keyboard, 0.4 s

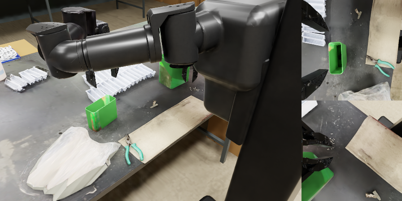R 208 662 1122, 1 100 0, -99 1 13, 30. L -196 547 884, 0 100 0, -64 0 -77, 103. Camera 740, 0 58 81, 100 0 0

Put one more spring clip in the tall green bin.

R> a49 r36 s26 q2 L> x1
